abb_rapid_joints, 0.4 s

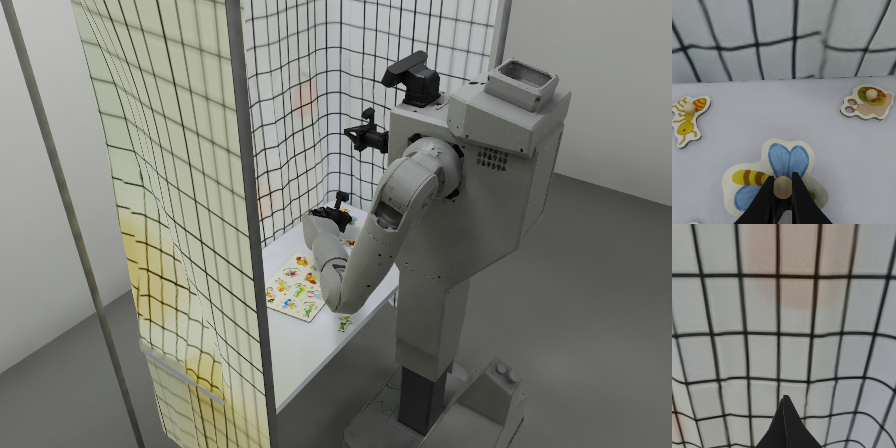R joints 14 -6 -4 139 -8 -36 -2, 508 -241 409, 100 2 -2, 2 -100 0, 0. L joints 18 8 -45 -78 -4 12 54, 481 -219 67, -4 -89 -45, -100 4 -1, 11. Camera -586 1283 1305, 49 -66 -56, -80 -60 0
T_ROB_R: MoveAbsJ [14.0,-5.8,-4.0,138.8,-7.9,-36.4,-1.6], vmax, fine, tool0;
T_ROB_R: g_MoveTo 0.0;
T_ROB_L: MoveAbsJ [18.5,8.1,-45.0,-78.0,-3.5,11.9,53.5], vmax, fine, tool0;
T_ROB_L: g_MoveTo 10.7;

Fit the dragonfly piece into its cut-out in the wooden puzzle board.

T_ROB_L: MoveAbsJ [8.7,11.0,-39.8,-88.0,-2.0,13.8,44.1], vmax, fine, tool0;
T_ROB_L: g_MoveTo 0.0;
